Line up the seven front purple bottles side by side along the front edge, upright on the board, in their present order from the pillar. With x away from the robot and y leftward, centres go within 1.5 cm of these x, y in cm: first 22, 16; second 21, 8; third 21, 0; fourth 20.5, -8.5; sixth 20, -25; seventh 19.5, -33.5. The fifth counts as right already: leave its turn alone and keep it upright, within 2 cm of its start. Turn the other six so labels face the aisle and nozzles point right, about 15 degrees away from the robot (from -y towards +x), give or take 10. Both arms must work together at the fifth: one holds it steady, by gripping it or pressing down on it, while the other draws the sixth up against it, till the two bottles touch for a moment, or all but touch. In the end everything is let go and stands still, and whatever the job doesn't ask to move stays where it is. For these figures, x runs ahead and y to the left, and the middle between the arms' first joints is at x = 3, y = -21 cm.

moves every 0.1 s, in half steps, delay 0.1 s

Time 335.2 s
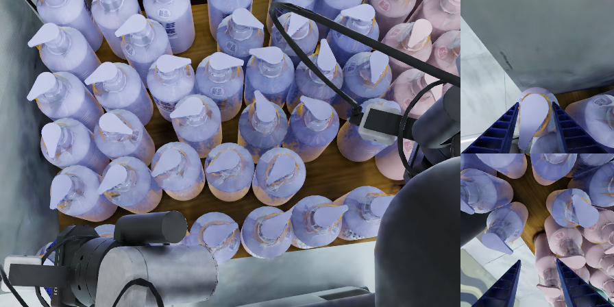C578 R566688288500600500538500592053e623599293 L429702252429570502503500600050e471652187

L504504499
L504504499
L504504499
L504498499500516498500
L506492501500530500500
L502488498498532500500
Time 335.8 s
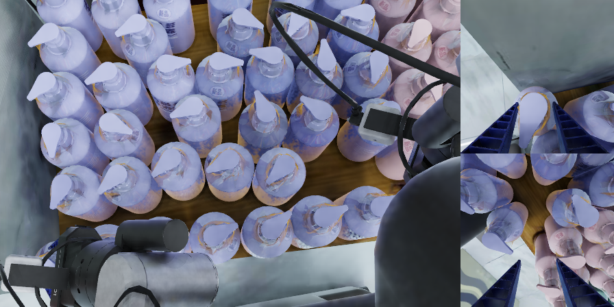C578 R566688288500600500538500592053e623599293 L429701253429570508511499599051e469650184

L502488500498534498500
L500488500498534500500
L501490496498532500500
L501494496498532498500
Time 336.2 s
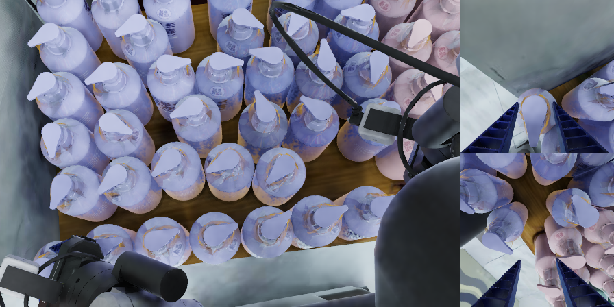C578 R566688288500600500538500592053e623599293 L429699253433570524534500594051e460642174

L501498496498534498500
L498502498498534500500
L501508496498532502500
L503516496500528502500e473452480
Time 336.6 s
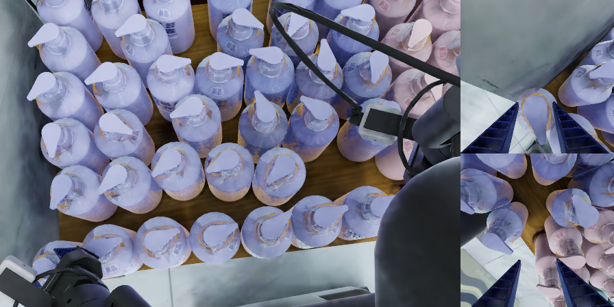C578 R566688288500600500538500592053e623599293 L430698254442571540557500582051e450630167

L503520496500524502500
L501520494498518500500
L501512496498510500500
L499506496500502502460
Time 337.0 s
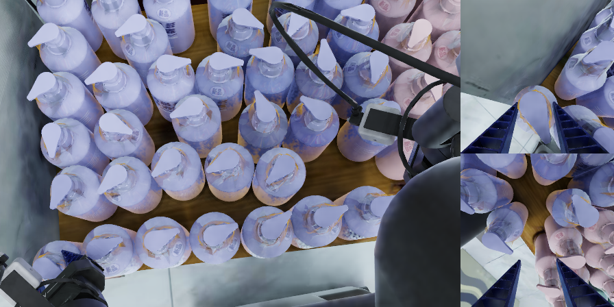C578 R566688288500600500538500592053e623599293 L431702254449571549569500572051e445623164

L498502498500500500460
L501502496498500498463
L503504496498500498468
L504504499500500500468
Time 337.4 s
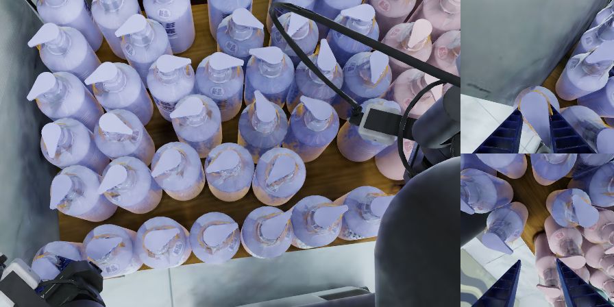C578 R566688288500600500538500592053e623599293 L430702254448570549569501572033e445622164

L504502499500500500469
L502490498
L502478498
L500482502
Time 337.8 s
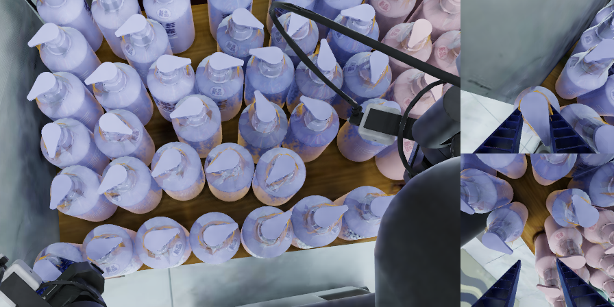C578 R566688288500600500538500592053e623599293 L431701253449571548569501572032e445622164

L497488506
L497494504
L497494506
L497494506
L497494506
L497494506
L497494506
L495494507502486500490
L493496507502472500490
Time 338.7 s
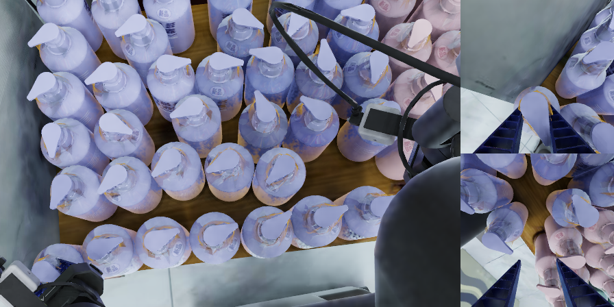C578 R566688288500600500538500592053e623599293 L430700253447571547567501574032e446623164

L499498510502466500490
L501498510500466500490
L498498512502466500490
L496498512502466500490
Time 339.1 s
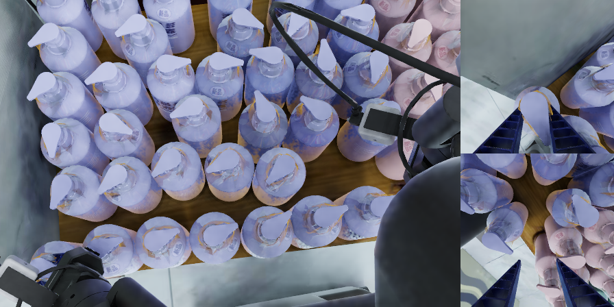C578 R566688288500600500538500592053e623599293 L429699253438571533547501588032e456636170

L499498510502466500490
L497498510502464502490
L497498510502464502490
L499498510502464500490
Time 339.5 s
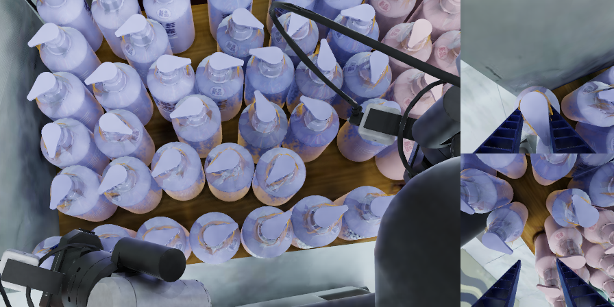C578 R566688288500600500538500592053e623599293 L429699255431571516523501597032e466648181

L499498510500464500490
L499498510500466500490
L499504508502480502490
L497508504
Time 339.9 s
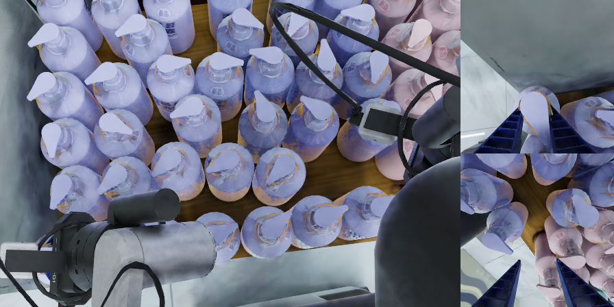C578 R566688288500600500538500592053e623599293 L429699256429571499499501600032e473655193

L498510500
L500506500
L500508498
L500510500
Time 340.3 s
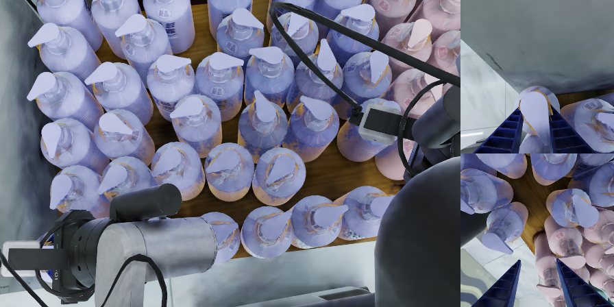C578 R566688288500600500538500592053e623599293 L429701256429570498497500600032e473656194

L500510500
L500506500500500500521e488500500
L502506498500500498521e488500500
L504506499498502498517
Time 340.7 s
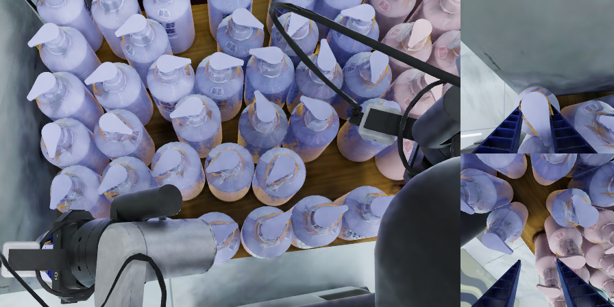C578 R566688288500600500538500592053e623599293 L428702256428570498497499600042e472655194

L504504499
L504504499
L504504499
L504504499
L504504499
L504504499
L504504499
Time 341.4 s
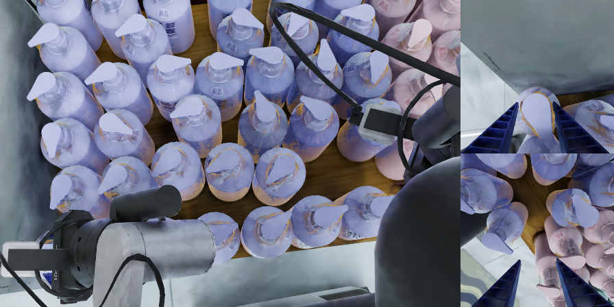C578 R566688288500600500538500592053e623599293 L428702256429570498497500600051e471655194

L502504498
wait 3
L496482501500504502500
L492460503499510506500
L489448506501518510500
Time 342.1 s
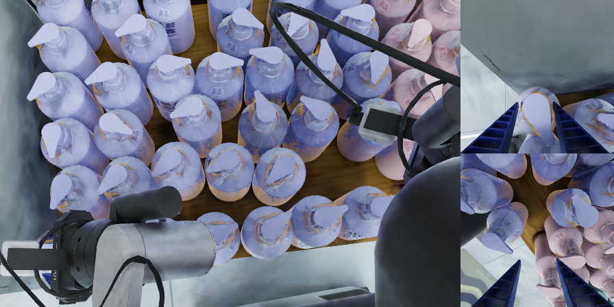C578 R566688288500600500538500592053e623599293 L428700257428570500500501600051e470655193

L491446507503524510500
L495454509503528510500e492478456
L497462510503532510500e493472449
L501476508503534508500
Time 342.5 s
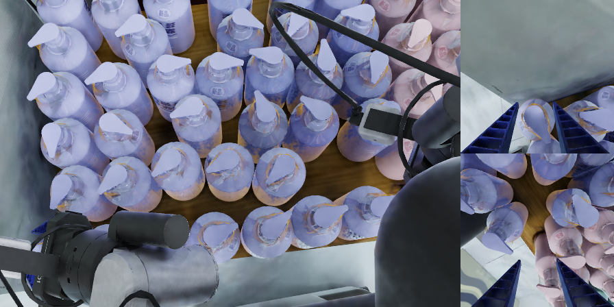C578 R566688288500600500538500592053e623599293 L426690259424564515519500598051e466651186

L501482508503534508500
L505490507501534506500
L505494507501534504500e465446447
L507498507502536502500e461440450
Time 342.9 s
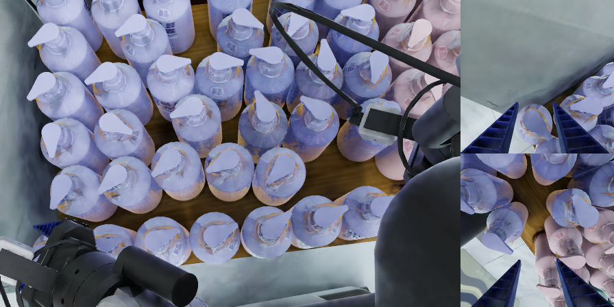C578 R566688288500600500538500592053e623599293 L427686261427559535544500590051e458642175

L506500503500534502500
L504504499498534502500
L505506497498534500500
L505506480498534498500
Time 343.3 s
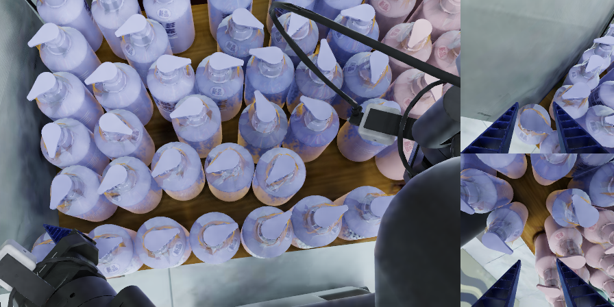C578 R566688288500600500538500592053e623599293 L429687262439559553566500575051e449627166

L505506468498534498500
L502504456500522502500
L500504456501508504500
L503506462
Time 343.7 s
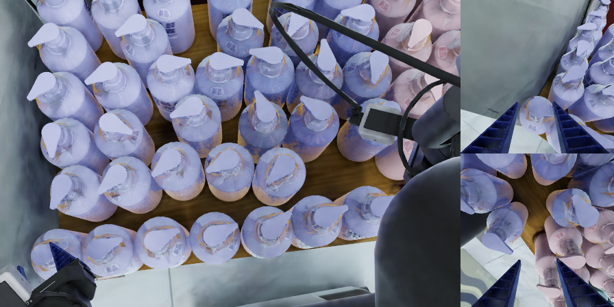C578 R566688288500600500538500592053e623599293 L430688257451559564579499561051e441610161

L501504476500502502500
L503502480502500502500
L503500480
L503502480502498502500
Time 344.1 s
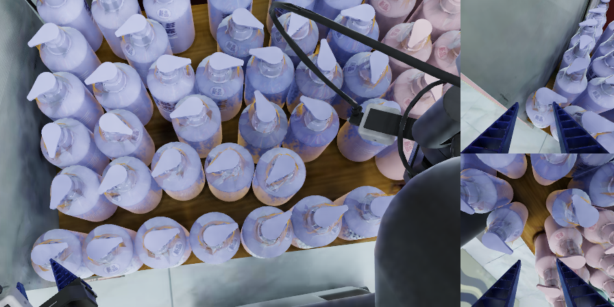C578 R566688288500600500538500592053e623599293 L431688251450557566580500560051e445605158

L502502486e524496487
L502504486
L499500490502498502500
L499498490
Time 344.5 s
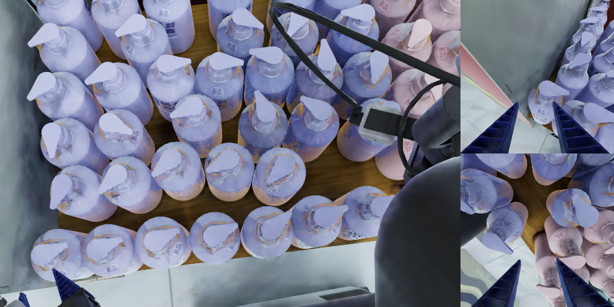C578 R566688288500600500538500592053e623599293 L431688248449556566579501561051e448604156

L502502488502498500500
L501502492
L501502496
hold
